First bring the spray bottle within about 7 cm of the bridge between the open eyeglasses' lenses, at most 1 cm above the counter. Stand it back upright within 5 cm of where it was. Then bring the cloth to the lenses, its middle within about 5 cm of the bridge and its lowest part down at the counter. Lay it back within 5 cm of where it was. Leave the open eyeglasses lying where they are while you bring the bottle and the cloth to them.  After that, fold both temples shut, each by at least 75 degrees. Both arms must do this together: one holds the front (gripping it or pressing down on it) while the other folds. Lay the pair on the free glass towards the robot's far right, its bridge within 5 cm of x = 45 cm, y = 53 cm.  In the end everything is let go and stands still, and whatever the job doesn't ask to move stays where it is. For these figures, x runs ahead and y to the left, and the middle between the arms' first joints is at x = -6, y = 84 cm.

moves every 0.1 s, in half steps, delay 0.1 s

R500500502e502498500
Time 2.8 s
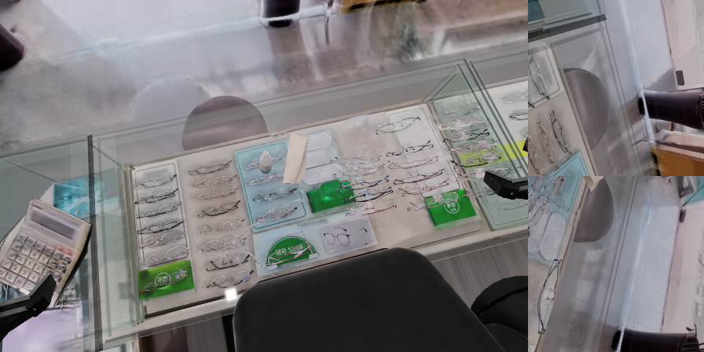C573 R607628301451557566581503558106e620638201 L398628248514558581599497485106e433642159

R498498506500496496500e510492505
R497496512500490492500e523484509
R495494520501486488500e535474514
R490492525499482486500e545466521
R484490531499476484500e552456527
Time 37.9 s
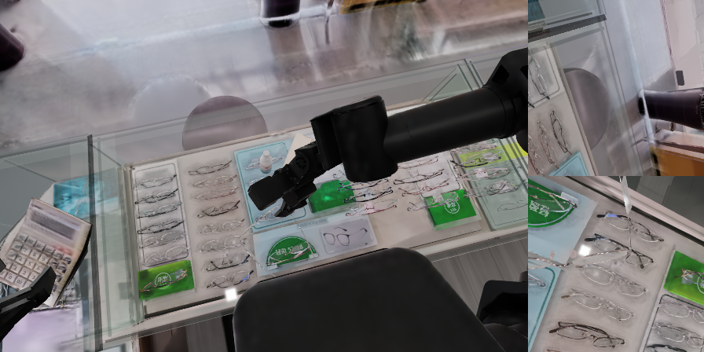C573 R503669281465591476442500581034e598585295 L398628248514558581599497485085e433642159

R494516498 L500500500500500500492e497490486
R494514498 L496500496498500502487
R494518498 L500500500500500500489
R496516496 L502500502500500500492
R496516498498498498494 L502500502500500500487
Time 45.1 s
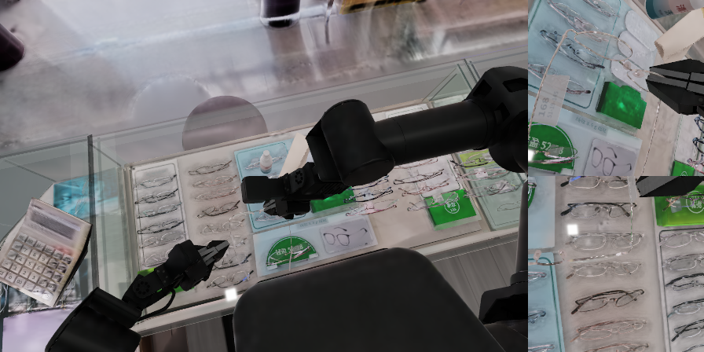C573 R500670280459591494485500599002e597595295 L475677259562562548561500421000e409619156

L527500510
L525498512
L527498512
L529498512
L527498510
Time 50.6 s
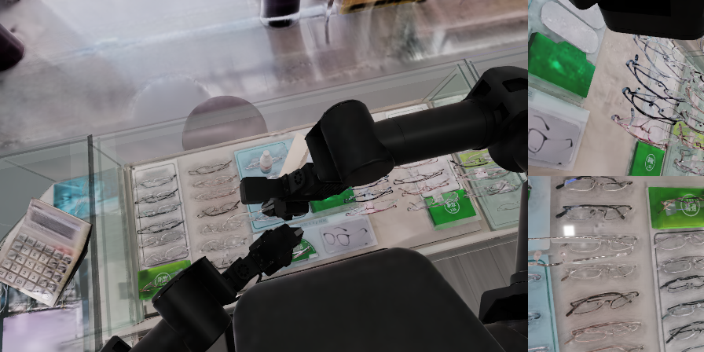C573 R499669279457590493484500599002e596595295 L518675267564560548560499420000e427648183

R509506509 L460514500500496506500
R513508511 L456514501500496506500
R517510511 L454512501500496506500
R517512513502504494497 L456512501500496506500
R502502506 L468510498
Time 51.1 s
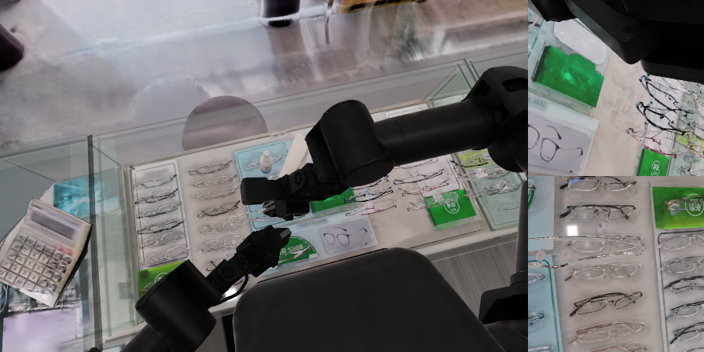C573 R500670280459591493485500599004e596595295 L511676267563560549561501421000e421644179

L468510500
L464512504
L472514502
L470516502496498504500
L466516504
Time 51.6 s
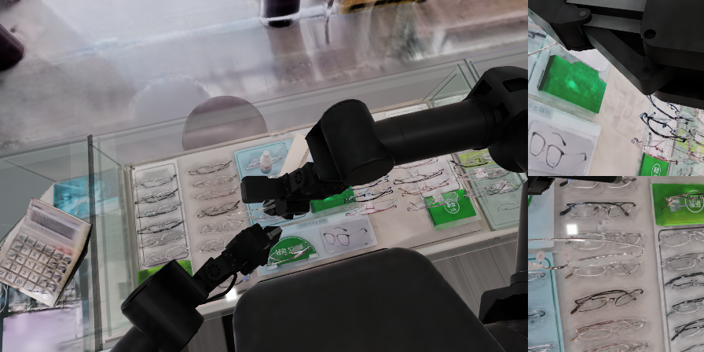C573 R500670280458591494485500599004e597596295 L506675267564559549561500421000e418641177

L459518507498498506500e476480499
L470518504498498506500e480484503
L471516512498498506500
L471512520
L473510520
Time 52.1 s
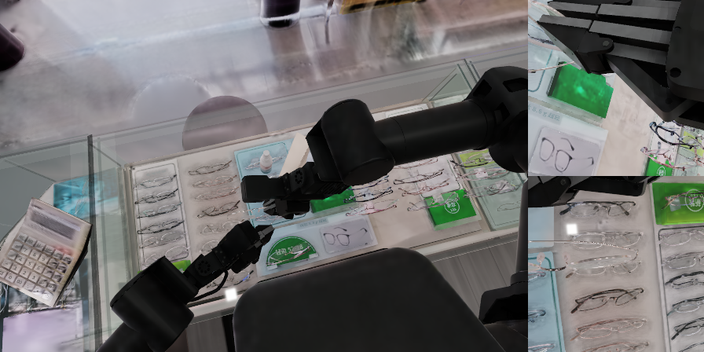C573 R500670281458591494486500599004e597596295 L500676269563561548561500421000e414638177

L479504521
L481500521
L481500521
L484494503
L485488489
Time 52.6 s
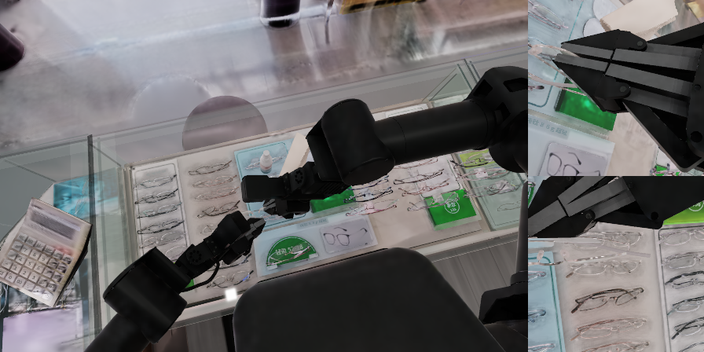C573 R500670281458591494486500599002e597596295 L496677272562562548561500421000e413637179

L485484483
L487486479
L489482481
L489478483
L493486492
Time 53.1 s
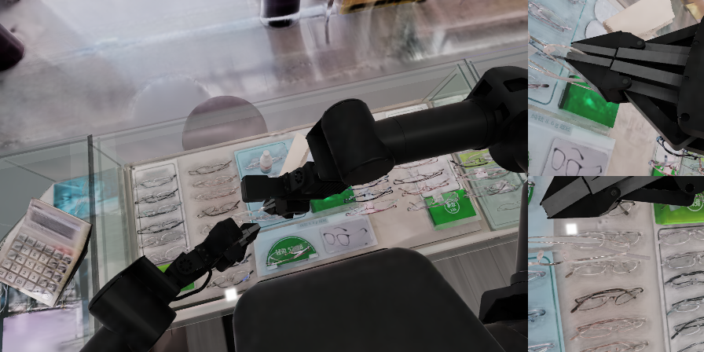C573 R500670281458591494486500599002e597596295 L493673268562561548561500421000e410633175

L493486492
L491480487
L493486492
L494496498
L498500500e494494504
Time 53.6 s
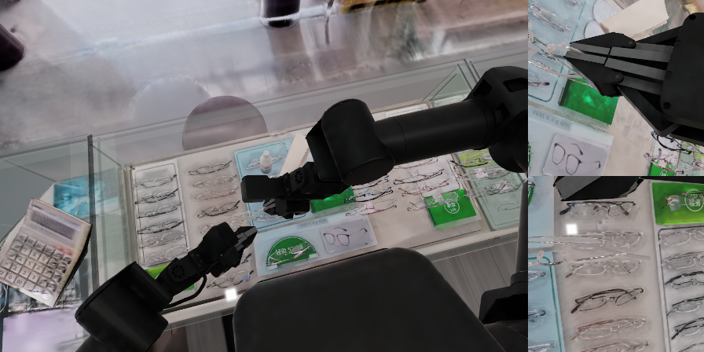C573 R500670281458591494486500599002e597596295 L491669266562562548561500421000e408630173

hold
hold
hold
hold
R504498506e508498499
R516496525504500502499e527492492
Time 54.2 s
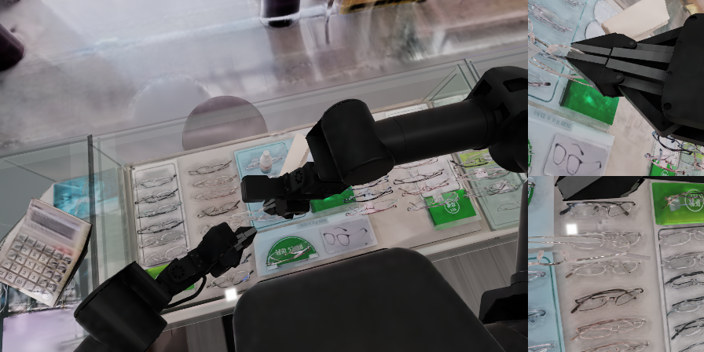C573 R500670280459591494485500599002e598595294 L491669266562562548561500421000e408630173

R535492552512504507498e553484481
R554484571516506507498e576478471
R569478580518506507498e587474461
R579472583520504507498e593472450
R587468576520502503498e592472440
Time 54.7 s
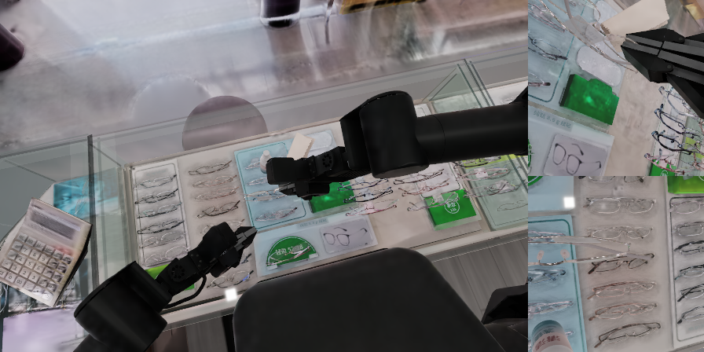C573 R511667295454589504487489598002e612591288 L491669266562562548561500421000e408630173

R588464564520502501498e586476435
R583464551520502501498e576478433
R574468537516502501498e564482436
R557474526512500499498e547488449
R535482516508500499498e528494468
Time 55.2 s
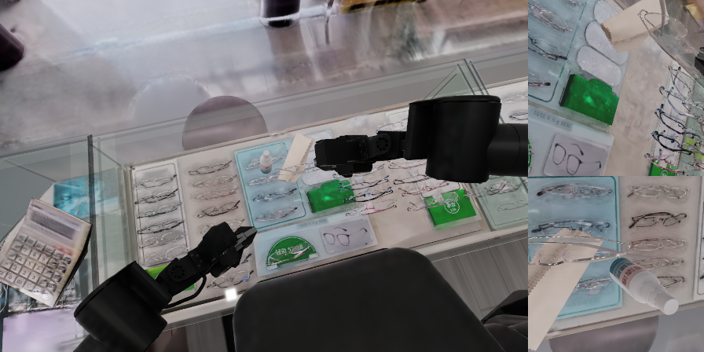C573 R531659307453587518487473596002e630586274 L491669266562562548561500421000e408630173

R514492507e511496485
R502494504
R500496504
R500496504
R500498504
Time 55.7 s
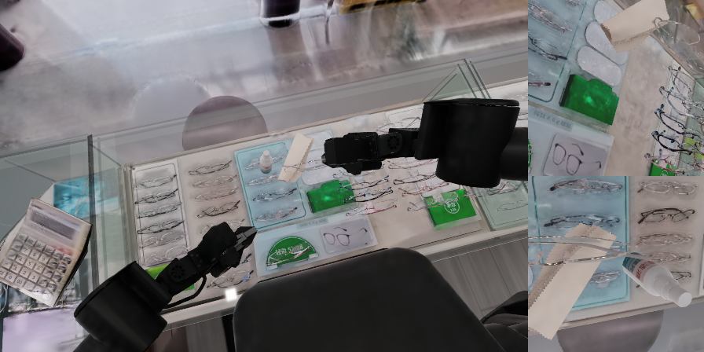C573 R534658308454586519487471595002e633586270 L491669266562562548561500421000e408630173

R500498504
R500498504
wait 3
R503500510502502502498e502500496
R506504536504504506498e504504492
R516510571509508511498e507506490
R532520596513512511499e509508487
R555530610515514509498e511510485
R577538613518512507499e513512481
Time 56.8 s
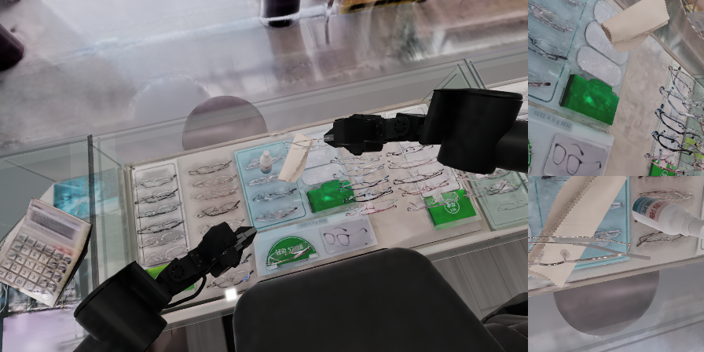C573 R537659325448580530494461592002e635586268 L491669266562562548561500421000e408630173

R598546604518508501499e513512479
R611552585516506497498e513510481
R610554561514502493498e511508481
R604552541511500491498e509506483
R583542523506500492499e507506486
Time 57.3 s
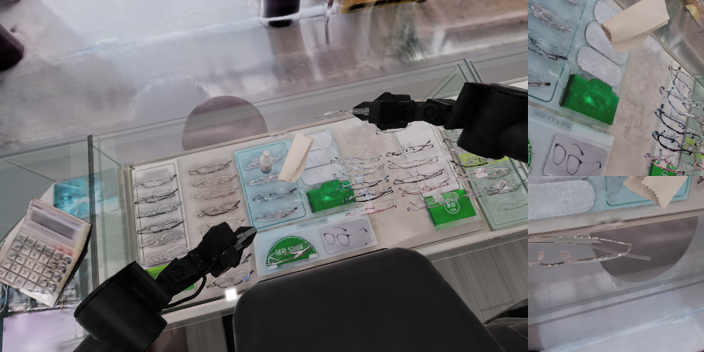C573 R560668348449573545497446584002e638589263 L491669266562562548561500421000e408630173

R554528509504500494498e505504490
R524516501e502502496
R506508498
hold
hold
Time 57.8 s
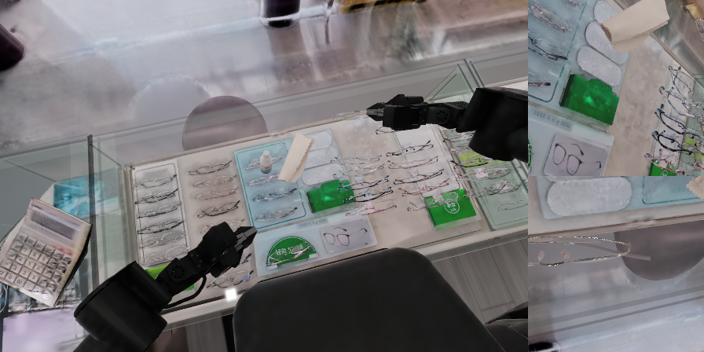C573 R570673350451573547495444583002e639589262 L491669266562562548561500421000e408630173

hold
R500508498
R500514498
R498518498
R498516498
R498510498498500500514
R498506498498500500509
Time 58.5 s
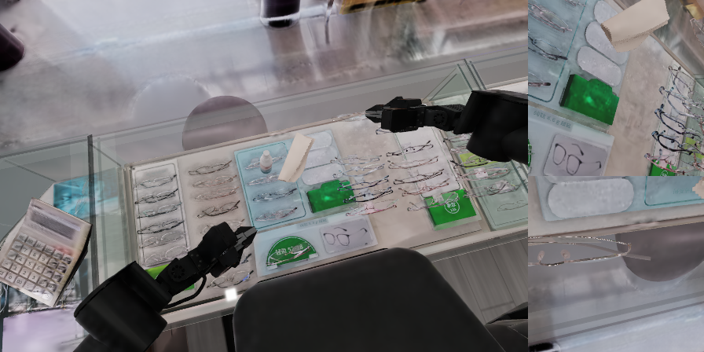C573 R570676350451573547495444583003e638590263 L491669266562562548561500421000e408630173

R498502500500500500506
hold
hold
hold
R504496494
R509490491
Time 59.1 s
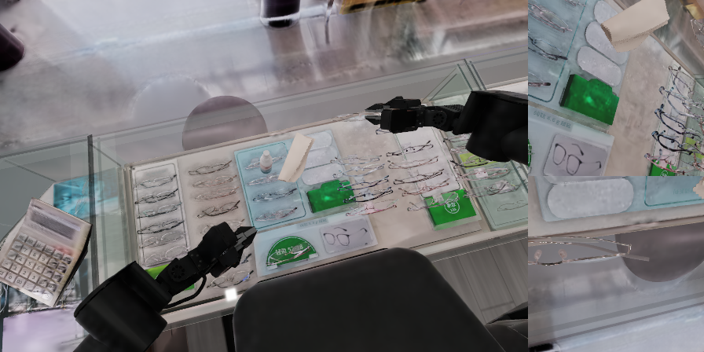C573 R569676350451573547495444583011e638590262 L491669266562562548561500421000e408630173

R513484491
R510480493
R510478493
R510478495
R512478495500500502513
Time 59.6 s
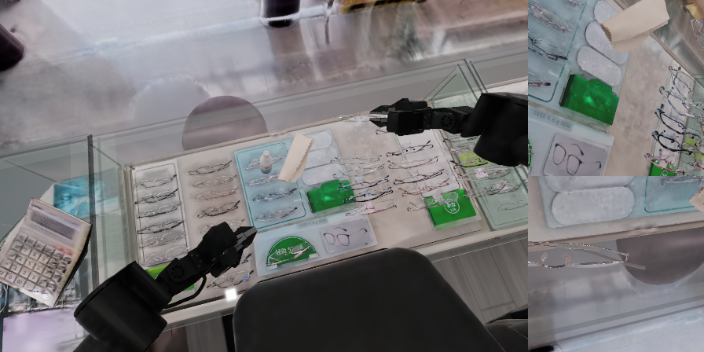C573 R572673347451574546495445583011e640589259 L491669266562562548561500421000e408630173

R512476493500500502513
R513474491502500500522
R511474491502500500515
R512476493502500500523
R512476493502500500516
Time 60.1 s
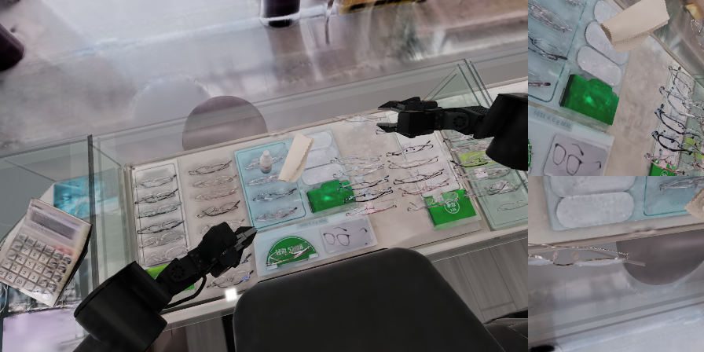C573 R575669344451574546495445583037e643588254 L491669266562562548561500421000e408630173

R506482496502500500510
R502488500
R500494502
R500494502
R500494504
R500494504
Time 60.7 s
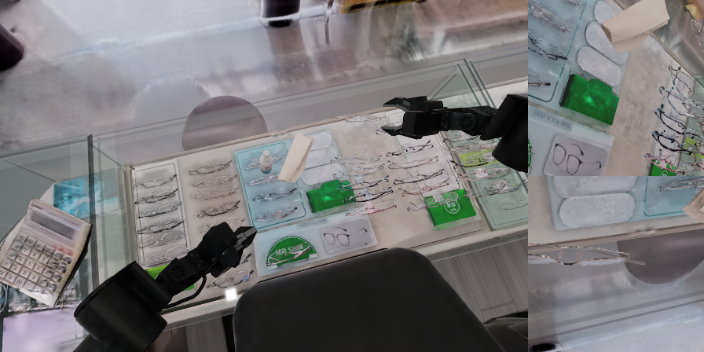C573 R576667343451574546495444583049e644587252 L491669266562562548561500421000e408630173

R500496502
hold
hold
hold
hold
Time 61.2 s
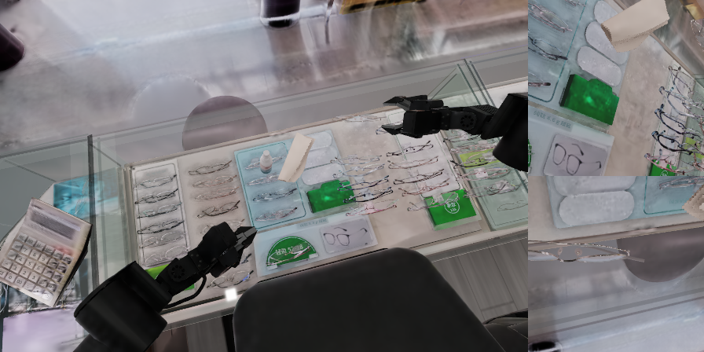C573 R576666343451573547495444583049e644587252 L491669266562562548561500421000e408630173

hold
hold
hold
hold
hold
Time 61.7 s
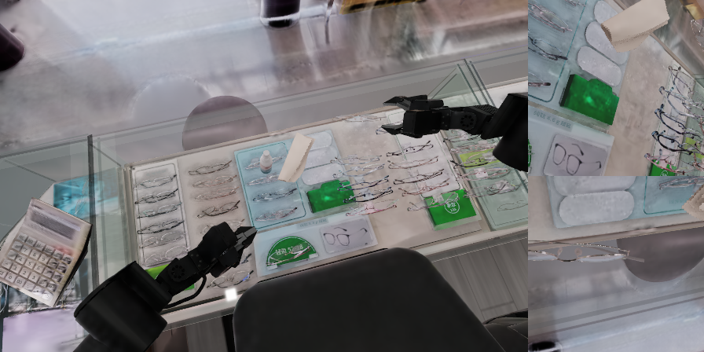C573 R576666343451573547495444583049e644587252 L491669266562562548561500421000e408630173

hold
hold
hold
hold
hold
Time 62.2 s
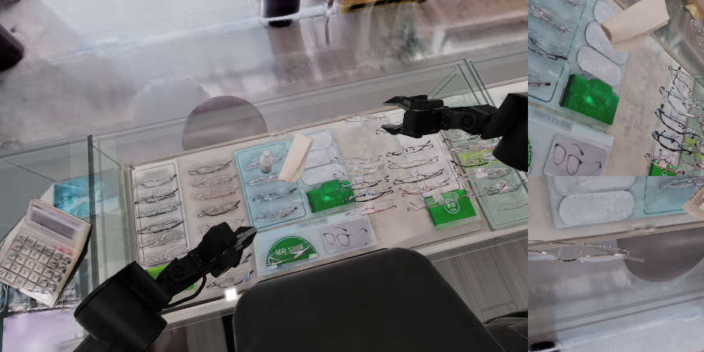C573 R576666343451573547495444583049e644587252 L491669266562562548561500421000e408630173

done
